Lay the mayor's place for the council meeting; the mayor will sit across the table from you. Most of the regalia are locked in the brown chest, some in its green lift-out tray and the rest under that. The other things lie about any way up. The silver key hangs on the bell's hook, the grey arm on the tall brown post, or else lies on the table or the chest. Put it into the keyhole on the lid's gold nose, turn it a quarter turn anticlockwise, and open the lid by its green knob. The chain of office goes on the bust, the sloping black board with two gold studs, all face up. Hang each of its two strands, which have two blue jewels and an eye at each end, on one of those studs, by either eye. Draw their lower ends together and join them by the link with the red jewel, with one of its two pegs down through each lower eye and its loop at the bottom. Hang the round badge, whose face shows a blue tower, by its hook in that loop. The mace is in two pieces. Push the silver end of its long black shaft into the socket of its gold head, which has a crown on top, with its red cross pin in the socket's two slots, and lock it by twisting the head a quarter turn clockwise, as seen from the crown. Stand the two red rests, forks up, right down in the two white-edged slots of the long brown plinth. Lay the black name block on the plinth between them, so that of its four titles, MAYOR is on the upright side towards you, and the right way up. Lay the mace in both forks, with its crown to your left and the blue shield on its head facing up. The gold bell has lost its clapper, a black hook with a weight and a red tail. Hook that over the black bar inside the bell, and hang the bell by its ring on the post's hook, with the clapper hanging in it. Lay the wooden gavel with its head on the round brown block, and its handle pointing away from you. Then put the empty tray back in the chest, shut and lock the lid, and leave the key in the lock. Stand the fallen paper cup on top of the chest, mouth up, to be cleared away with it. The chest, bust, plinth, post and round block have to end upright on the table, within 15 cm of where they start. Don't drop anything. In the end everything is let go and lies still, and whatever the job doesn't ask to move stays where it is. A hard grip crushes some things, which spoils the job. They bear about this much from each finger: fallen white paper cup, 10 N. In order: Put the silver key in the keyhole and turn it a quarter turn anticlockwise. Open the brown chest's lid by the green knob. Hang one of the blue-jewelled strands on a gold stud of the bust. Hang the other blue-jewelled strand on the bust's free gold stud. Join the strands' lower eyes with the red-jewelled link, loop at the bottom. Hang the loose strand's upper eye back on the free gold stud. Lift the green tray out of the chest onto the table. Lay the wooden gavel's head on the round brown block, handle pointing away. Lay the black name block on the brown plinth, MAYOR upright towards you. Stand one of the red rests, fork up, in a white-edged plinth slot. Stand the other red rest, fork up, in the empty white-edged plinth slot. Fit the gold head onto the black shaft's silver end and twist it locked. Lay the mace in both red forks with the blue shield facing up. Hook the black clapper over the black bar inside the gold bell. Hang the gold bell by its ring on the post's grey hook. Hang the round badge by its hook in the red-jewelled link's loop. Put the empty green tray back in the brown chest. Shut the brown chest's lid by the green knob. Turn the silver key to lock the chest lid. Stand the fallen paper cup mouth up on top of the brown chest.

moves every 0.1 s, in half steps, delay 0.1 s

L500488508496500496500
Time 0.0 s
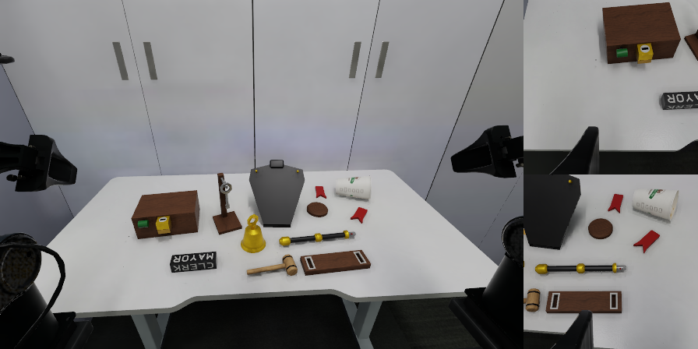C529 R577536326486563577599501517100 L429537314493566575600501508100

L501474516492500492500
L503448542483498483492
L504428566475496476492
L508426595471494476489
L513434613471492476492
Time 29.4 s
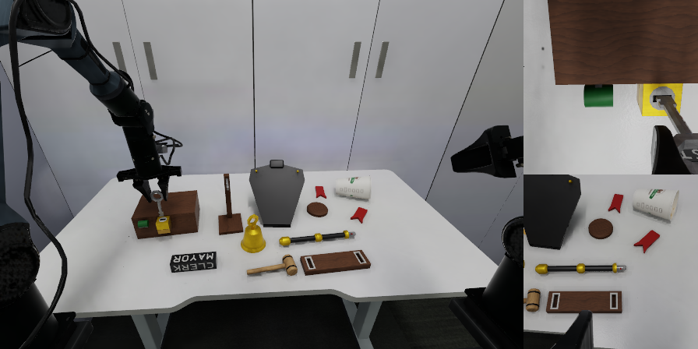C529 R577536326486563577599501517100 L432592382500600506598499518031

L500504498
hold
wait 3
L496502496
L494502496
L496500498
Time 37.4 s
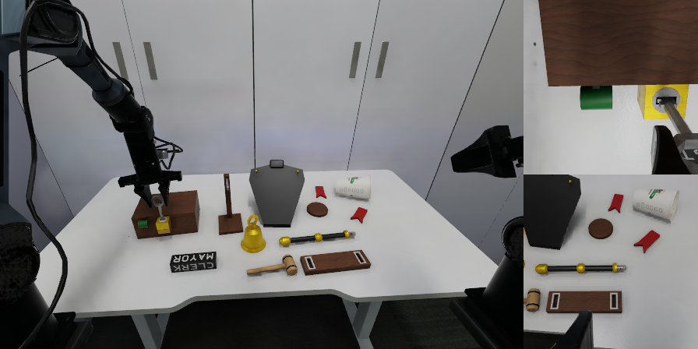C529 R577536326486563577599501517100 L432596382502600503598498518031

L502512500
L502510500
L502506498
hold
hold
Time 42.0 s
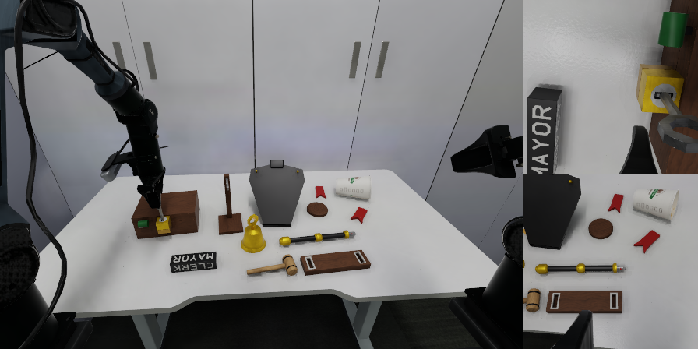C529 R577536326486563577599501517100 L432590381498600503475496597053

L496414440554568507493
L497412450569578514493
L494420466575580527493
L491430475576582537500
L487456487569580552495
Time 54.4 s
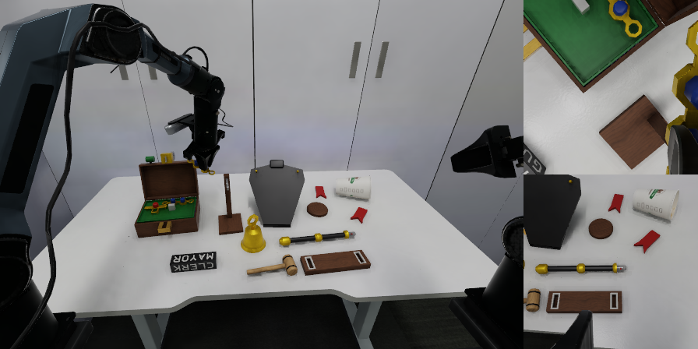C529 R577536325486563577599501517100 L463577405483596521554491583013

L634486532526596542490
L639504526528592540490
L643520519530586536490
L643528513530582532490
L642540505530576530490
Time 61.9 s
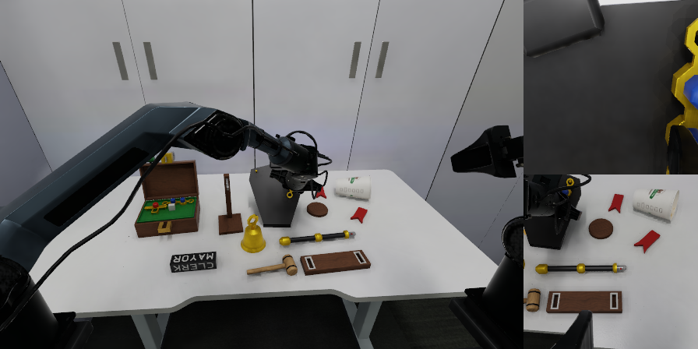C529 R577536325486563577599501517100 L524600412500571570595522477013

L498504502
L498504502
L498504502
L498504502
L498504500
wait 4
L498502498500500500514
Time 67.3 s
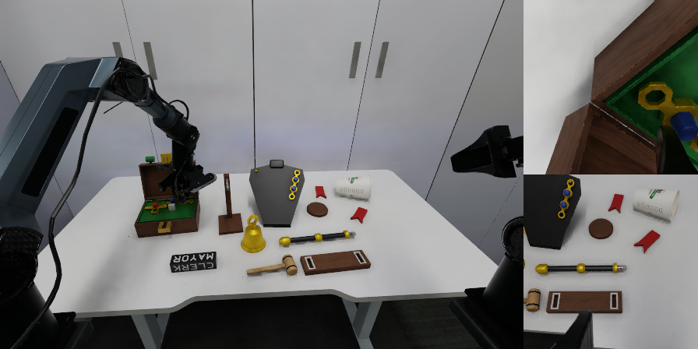C529 R577536325486563577599501517100 L437608410479596516441500419026

L496512504
L496502504500500502473
L496500504500500502473
L496500502500500502487
L494500500500500500487
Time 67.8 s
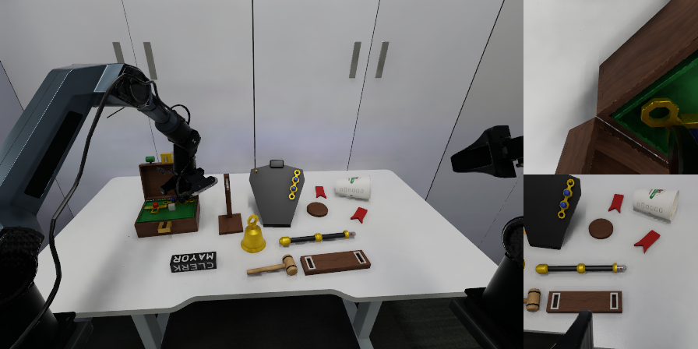C529 R577536325486563577599501517100 L437611411479596516441501420013

L496500500500500500487
L498490498
L498478496
L502448498
L506420498502496498490
L524382495506480492490
L541358492511468485490
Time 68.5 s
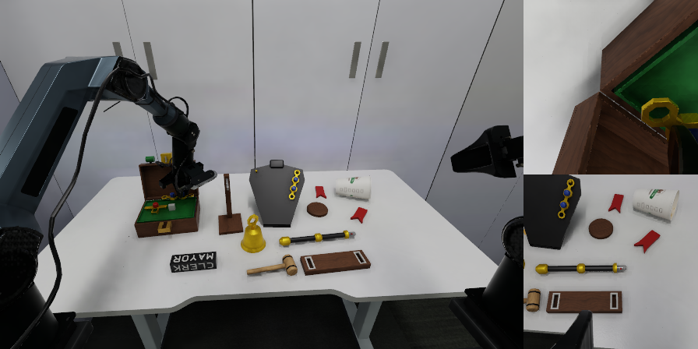C529 R577536325486563577599501517100 L437604412479596517441502419013

L565350488515452477490
L581350487518444473490
L601366490524428465490
L617380491528416460490
L629418492533404454490
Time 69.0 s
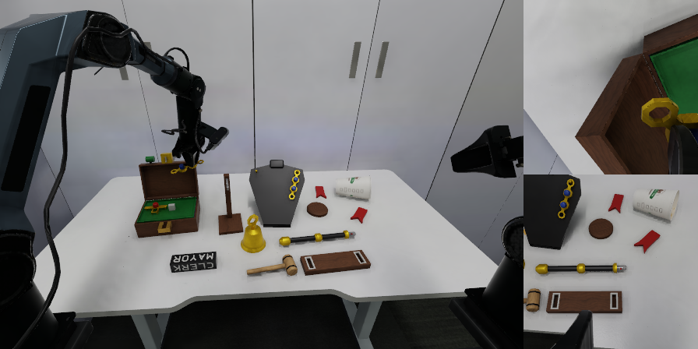C529 R577536325486563577599501517100 L448579411485596522470517406013

L635448492533400450490
L629482494533402452490
L622502497533406454490
L614526501533410458490
L608550502530416460490
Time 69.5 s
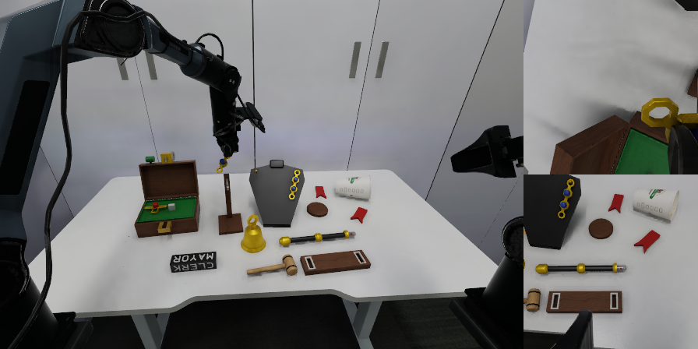C529 R577536325486563577599501517100 L477571410493592539548537420013

L604580500528420462490
L602596500528422462490
L573584520522444471490
L546564541515466481490
L522528537511486489490
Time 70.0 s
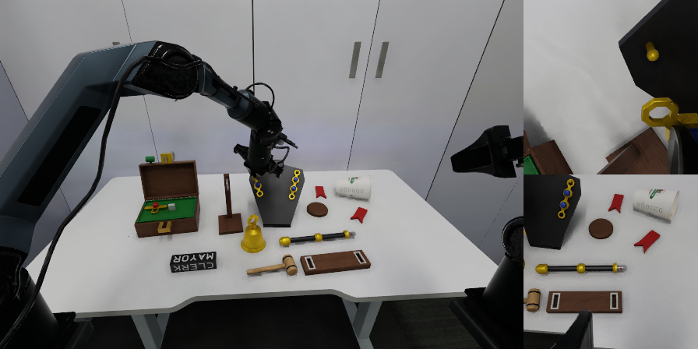C529 R577536325486563577599501517100 L496590410488586550586534462013

L509502525506494492490
L503490512504496496490
L506486508
L508490506
L506492502
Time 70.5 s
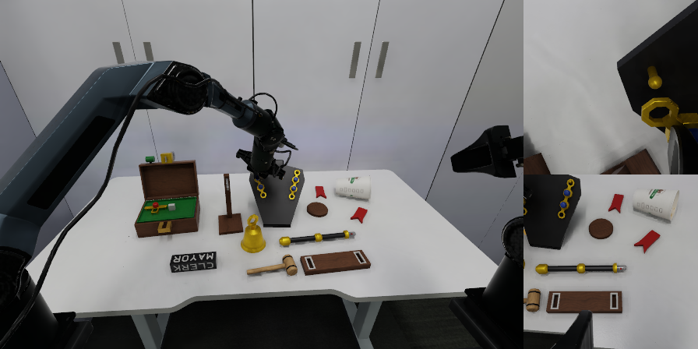C529 R577536325486563577599501517100 L497593414488585552588533467013

L504494500
L502496500
L502496500
L502496500
hold
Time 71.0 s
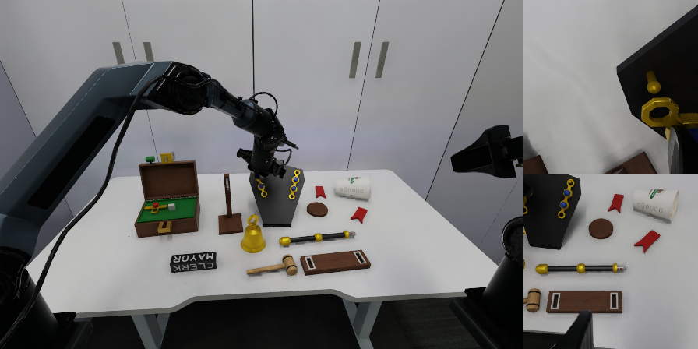C529 R577536325486563577599501517100 L497592414488585552589532467013

hold
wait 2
L499504510
L499510518496502502490
L497510516
L492512506494500504490
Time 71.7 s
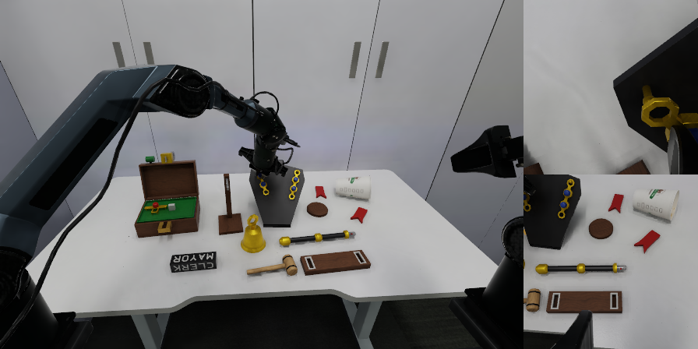C529 R577536325486563577599501517100 L499592416489584553589532467013

L490512499
L492510500
L494508500
L494508500
L494506500
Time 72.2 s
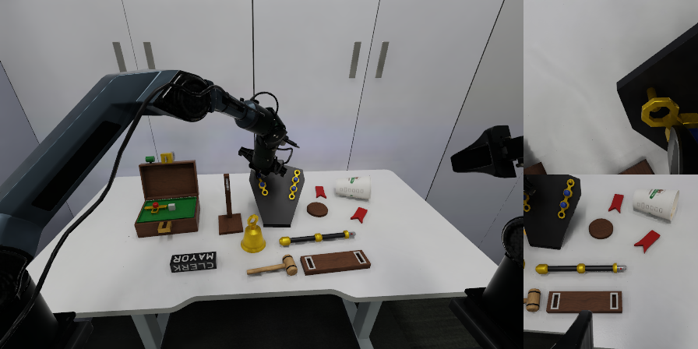C529 R577536325486563577599501517100 L498593416488585551588533466013

L496504500
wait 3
L500504502
L500508506
L499512510502502500490
L499512512
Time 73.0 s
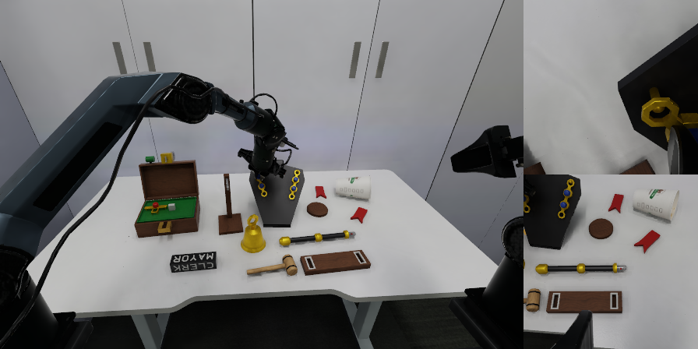C529 R577536325486563577599501517100 L497594417488585551588533466013

L502510508
L504510504
L504508502
L504506502
L502506500
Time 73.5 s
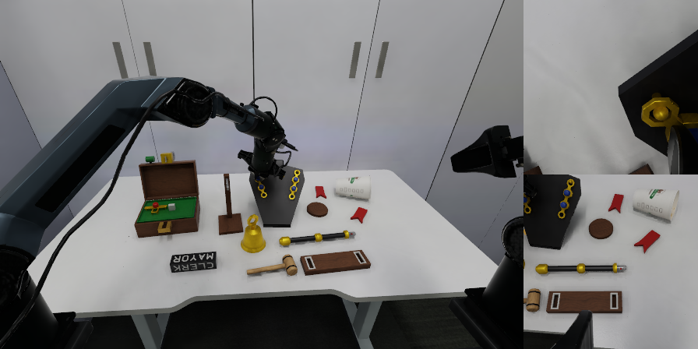C529 R577536325486563577599501517100 L497595417488585551588533466013

L502504500
L502504500
L502504500
L502504500
hold
hold
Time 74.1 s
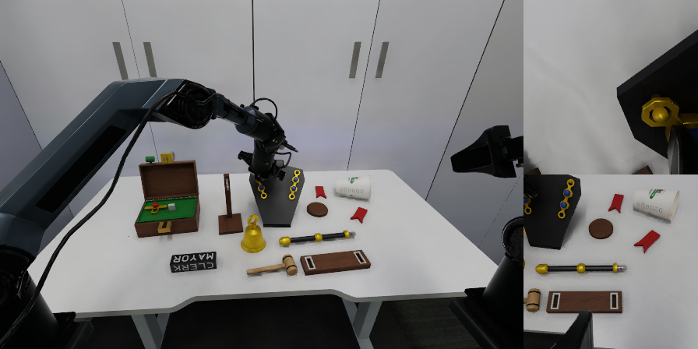C529 R577536325486563577599501517100 L497596418488585551588533466013

hold
hold
L502500500500500500514
L500500498500500500514
L502498498500500500511
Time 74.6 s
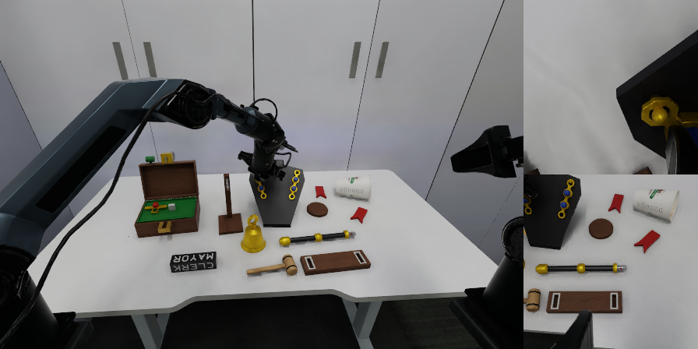C529 R577536325486563577599501517100 L497596418488585551588533466020

hold
hold
hold
L500488494
L503478488
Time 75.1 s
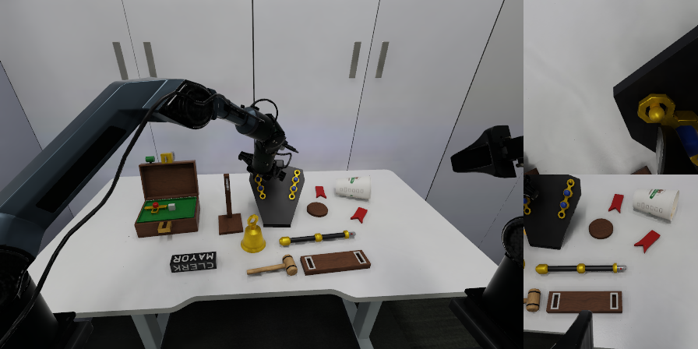C529 R577536325486563577599501517100 L497596417488585551588533466026

L501454476
L500430468500500498500
L447422483492492496500
L396428500484484493500
L357442505479478491500
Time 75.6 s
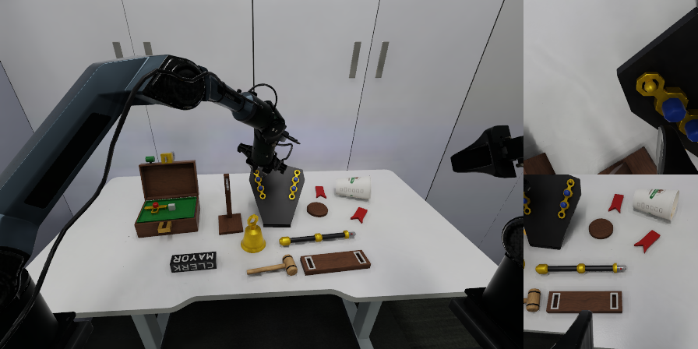C529 R577536325486563577599501517100 L498588413489585551588532465026

L335454506477474489500
L338470494479474487500
L343482487481474485500
L349496477485472483500
L353504475487472479500
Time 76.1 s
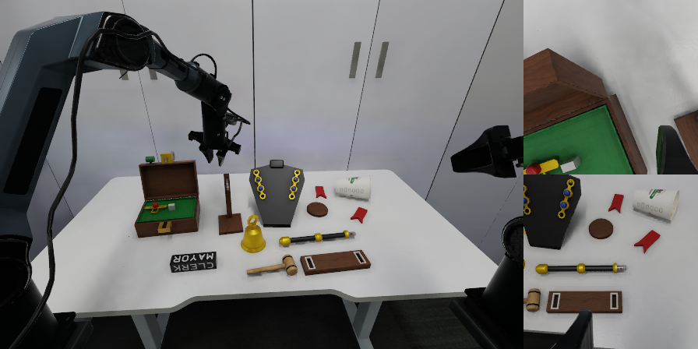C529 R577536325486563577599501517100 L462580413488593534596520480026

L358518469491470479500
L362530466495470480500
L372554462499468482500
L382570463501470484500
L400586466503472486500
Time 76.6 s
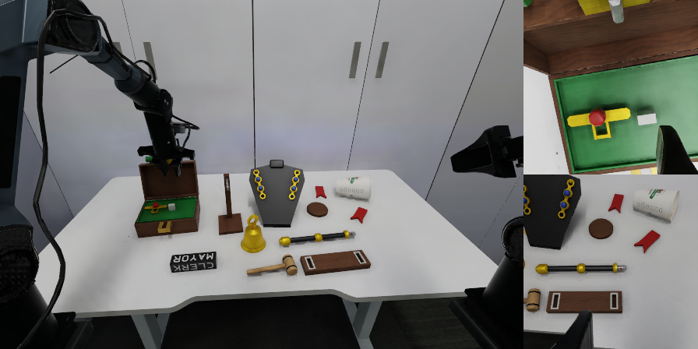C529 R577536325486563577599501517100 L432588405493597525600507502026

L410596471503476488500
L445598489502484492500
L472590504502492496500
L493556512
L497524510
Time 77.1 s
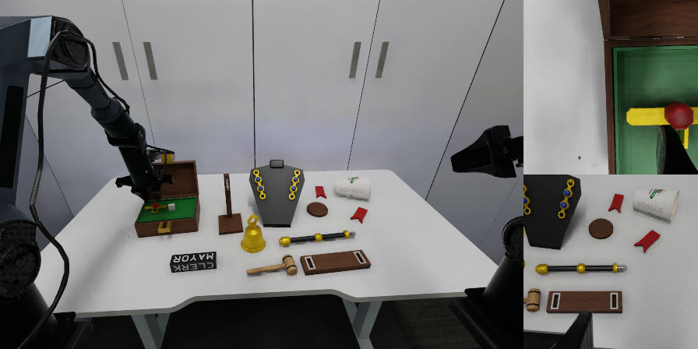C529 R577536325486563577599501517100 L419606400495597524599501514026

L497504510
L497498510
L497498510
L498498508
L498500506
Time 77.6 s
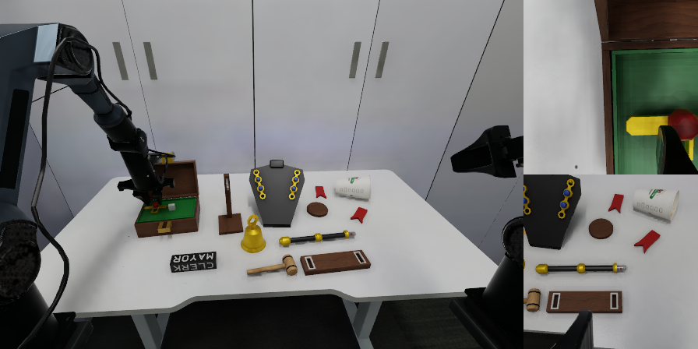C529 R577536325486563577599501517100 L419608401495597525599501514026

hold
hold
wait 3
R489496511500496504500 L498514504
R479494523500494508500 L498526508
R448490557497490522500 L498522506
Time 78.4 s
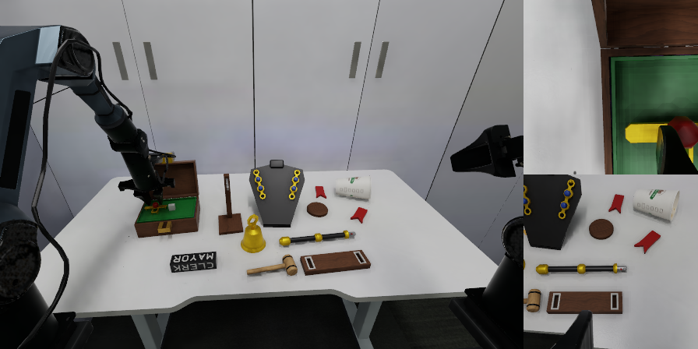C529 R577536326485562577598501518100 L419609402496597526599501514026

R423488586494486534500 L498512502
R409494607493488544500 L498502500500500500474
R409500613493494548500 L498500500500500500474
R421520613491506546500 L498500500500500500485
R433534612487516543500 L498500500500500500486
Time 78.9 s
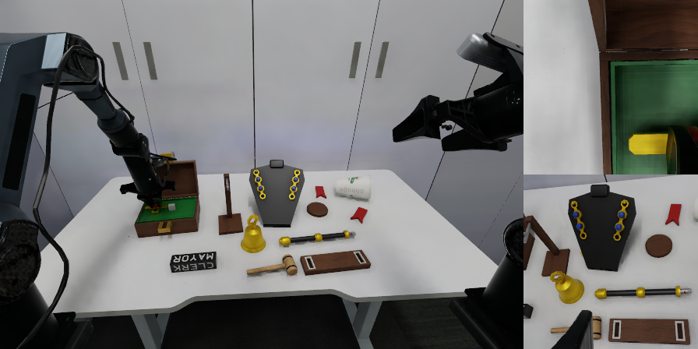C529 R561535344464561571593527524100 L419611402496597526599500515015

R453556607486528535500 L498500500498500500486
R472572602486536529500
R497592588487544517500 L500490498
R515606579487550509500 L500482494
R540614561490552493500 L504454494
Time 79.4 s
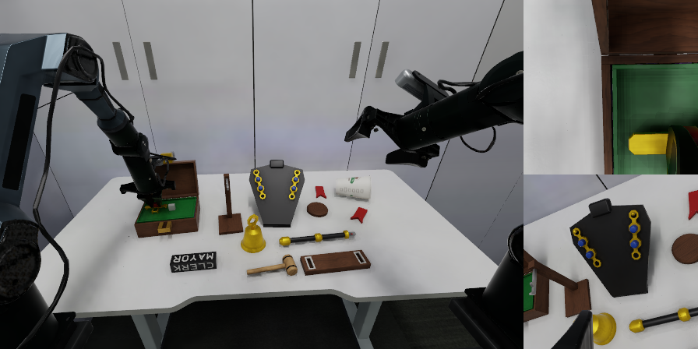C529 R553547363464561571588547505100 L419611403496597526599500515015

R559616546493554484500 L506428494502502500490
R551578525497536484500 L526398471508506498490
R531536512501518490500 L545382447514508497490
R512510503500506496500 L560376431520512495490
R504506498 L568374434526514496490
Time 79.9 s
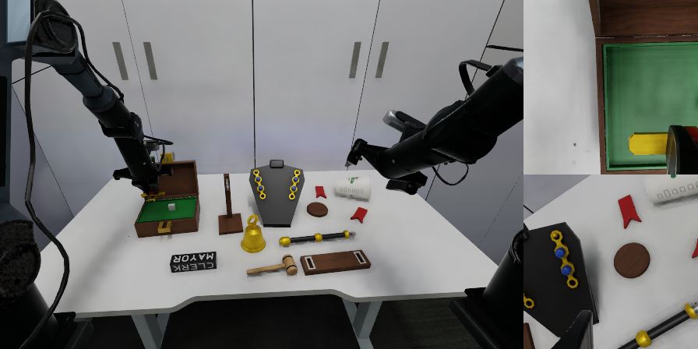C529 R560566372490566574588541475100 L422594397497596529599499514015

R502506496 L568372438534514494490
R502506498 L566372438538514494490
R502504498 L568372440545516493490
R502504498 L570372440549518491490
L577374445555520487490
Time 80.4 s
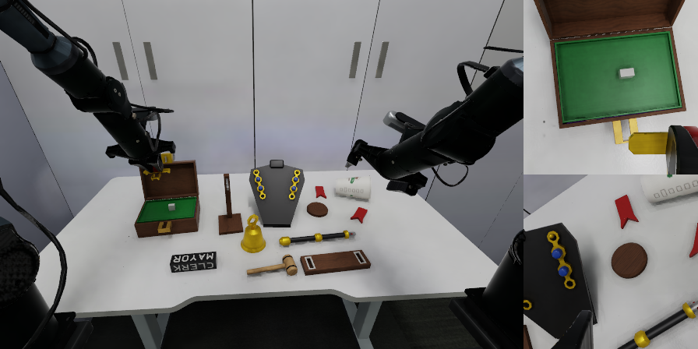C529 R561567372491567574588541474100 L436568384505585552600492503015

L583376447559522486490
L605396460559524484490
L622416471555528481490
L635462492543528487490
L640498506533524492490
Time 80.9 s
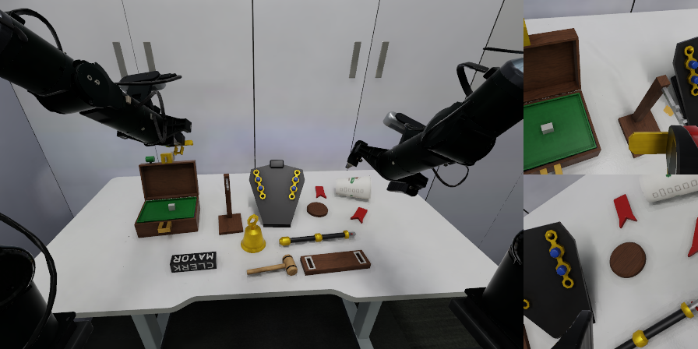C529 R561567372491567574588540474100 L458548376525559577597484480015

L625544524518516503490
L610578535507510512490
L597594546503506516490
L591598552501504516490
L587602555503502516490
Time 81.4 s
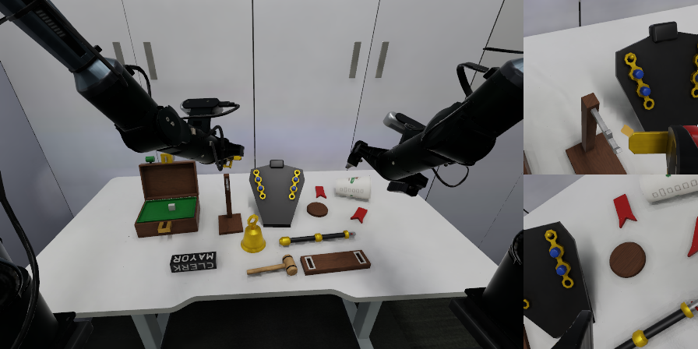C529 R561567372491567574588540474100 L482561381532554578594490468015

L583604555503502514490
L581606555507500512490
L581606555509500511490
L581606557511500509490
L581606557514498505490
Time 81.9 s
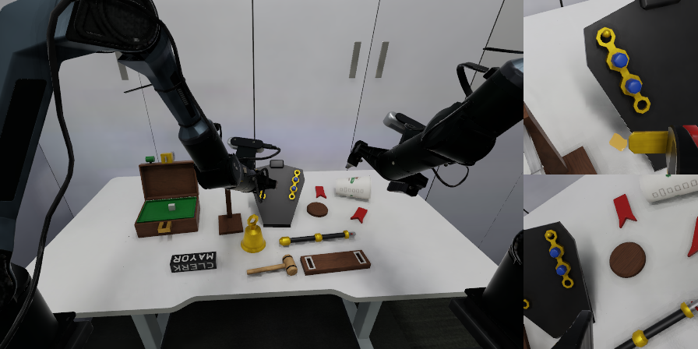C529 R561567372491567574588540474100 L497584392527557578595500468015

L557586556512498503490
L533566554508498500490
L514532535
L505506520
L502496508
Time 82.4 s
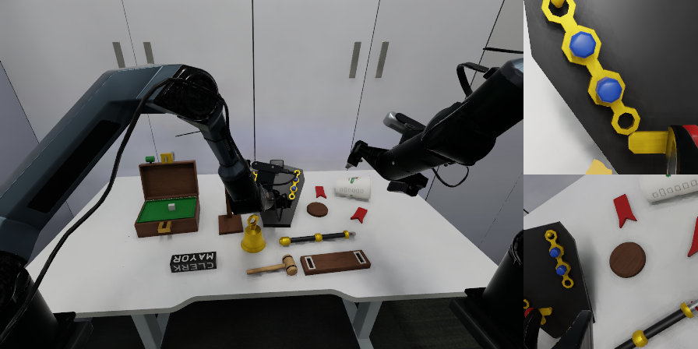C529 R561567372491567574588540474100 L507603403524554581595504470015

L506494502
L506494502
L506494502
L506494502
L504496500
L502498500
hold
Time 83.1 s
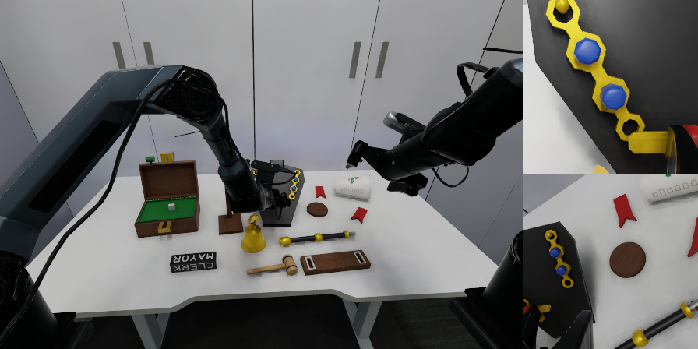C529 R561567372491567574588540474100 L507603403524553581595504470015

hold
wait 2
L500504504502500498490
L497508510502498496490
L497508510
L495506510
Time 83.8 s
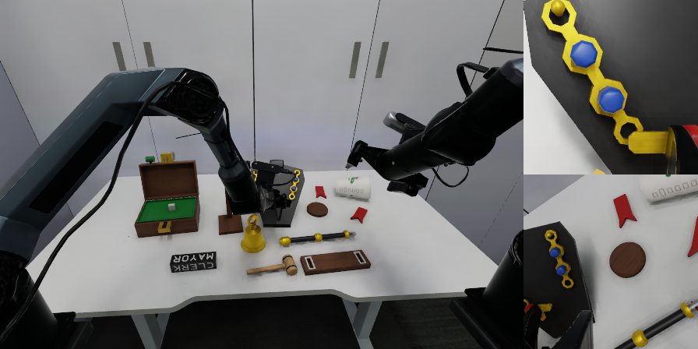C529 R561567372491567574588540474100 L507603404525552582595504469015

L496504508
L498504508
L498506508
L497506510
L497506510
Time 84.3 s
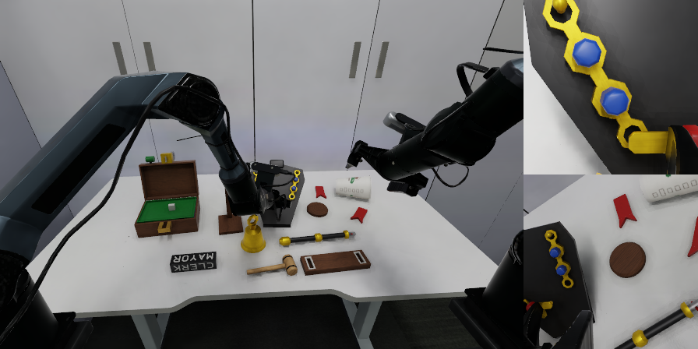C529 R561567372491567574588540474100 L507604405524551582595504470015

L498506508
L498506506
L498504502
L498504502
L496504502
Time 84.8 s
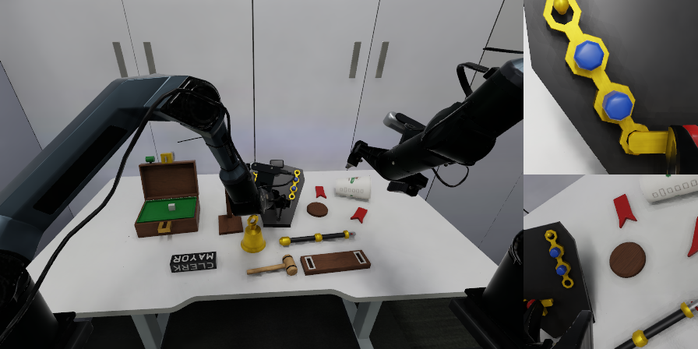C529 R561567372491567574588540474100 L507605406524551583595503470015

L498502502
hold
hold
hold
L498504498
hold
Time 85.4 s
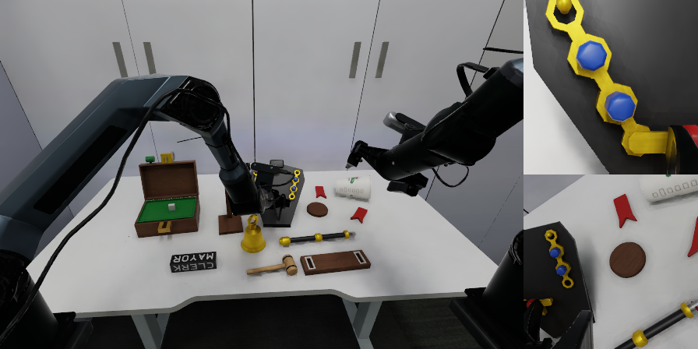C529 R561567372491567574588540474100 L507605406524551583595503470015

hold
L504502498500502502490
L508502496
L518498499502508506490
L528496500501510510490
L534492502501514514490
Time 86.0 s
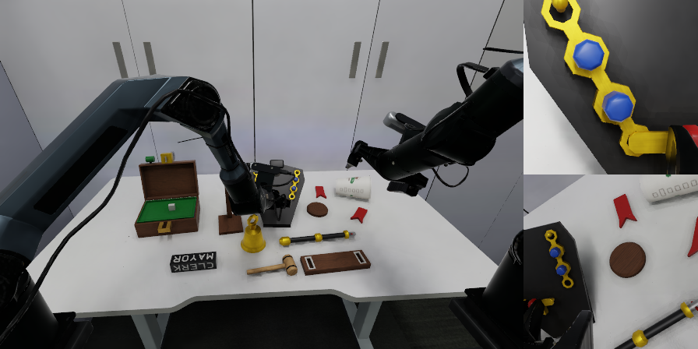C529 R561567372491567574588540474100 L508605407525551582595504469015

L536490502501514516490
L532490506501514514490
L532488506501514514490
L530486508501514514490
L527484510501512514490
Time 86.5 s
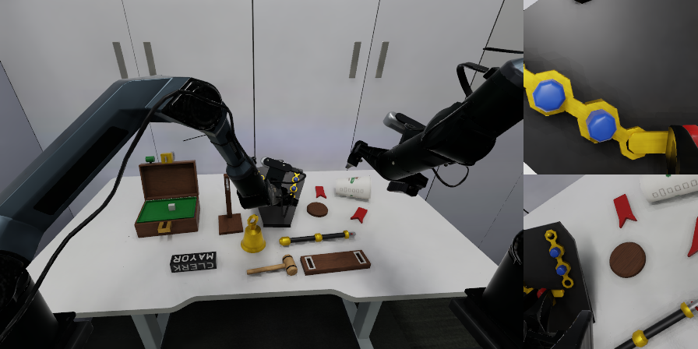C529 R561567372491567574588540474100 L514604408528553580591513460015

L518488507499508510490
L512492503500504506490
L506494500
L504494500
L504494500
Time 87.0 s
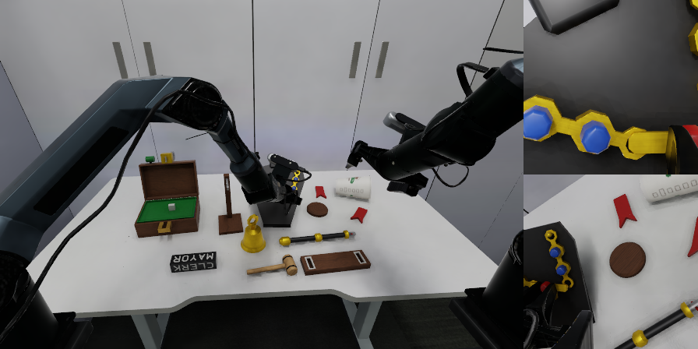C529 R561567372491567574588540474100 L516603409528555579588518456015

L504496498
L504496498
L504496500
L504496500
L504496498
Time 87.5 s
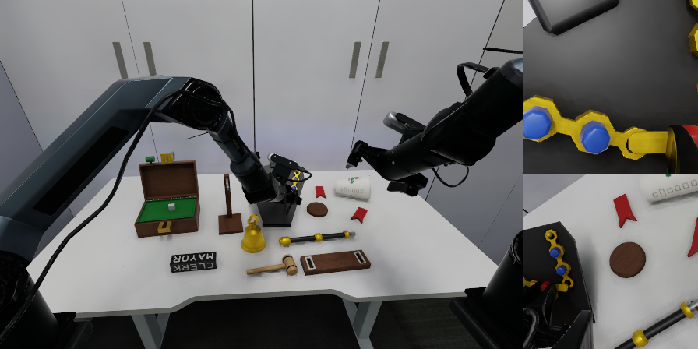C529 R561567372491567574588540474100 L517603409528555579588518456015

L502496498
hold
L502496500
L500494502
L502494502504498500490
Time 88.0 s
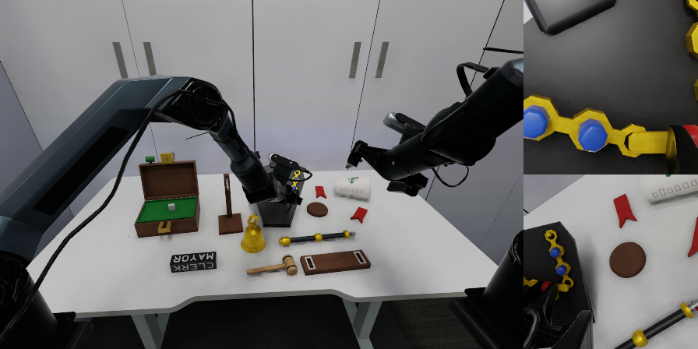C529 R561567372491567574588540474100 L517603409529555578588518455015

L504496500504496502490
L504498502506494504490
L502500502506494506490
L500504502506494506490
L496510502506494506490
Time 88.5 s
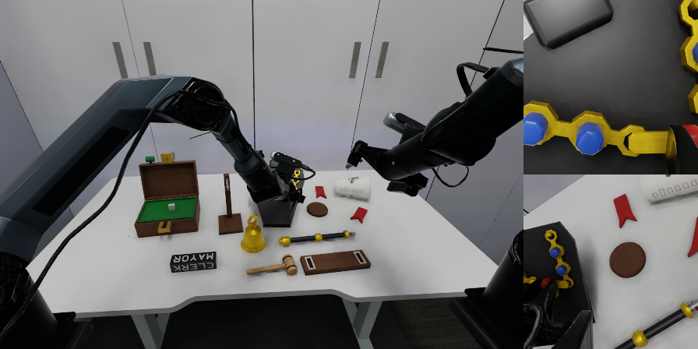C529 R561567372491567574588540474100 L518601410526554580588520458015

L494512502506494506490
L494512502506494508490
L494510502506492508490
L494510502506492508490
L494510502506492506490
